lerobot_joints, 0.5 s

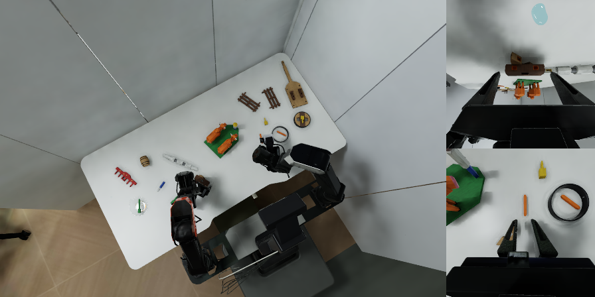R joints 39 118 -35 -24 -35 45, 327 -179 39, 62 -17 -76, -28 -96 -1, 24. L joints -18 115 -39 -15 -18 -144, 315 163 38, 27 -43 -86, 84 54 0, 95. Camera 119 148 1462, 20 -10 -98, -46 -89 0
{"right_j1.pos": 38.5, "right_j2.pos": 118.2, "right_j3.pos": -35.4, "right_j4.pos": -24.1, "right_j5.pos": -34.6, "right_j6.pos": 45.1, "right_grip.pos": 25, "left_j1.pos": -18.1, "left_j2.pos": 114.6, "left_j3.pos": -39.1, "left_j4.pos": -14.6, "left_j5.pos": -17.7, "left_j6.pos": -144.5, "left_grip.pos": 100}

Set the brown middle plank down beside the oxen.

{"right_j1.pos": 38.5, "right_j2.pos": 118.2, "right_j3.pos": -35.4, "right_j4.pos": -24.1, "right_j5.pos": -34.6, "right_j6.pos": 45.1, "right_grip.pos": 25, "left_j1.pos": -18.8, "left_j2.pos": 116.8, "left_j3.pos": -39.4, "left_j4.pos": -15.9, "left_j5.pos": -17.3, "left_j6.pos": -145.0, "left_grip.pos": 57}
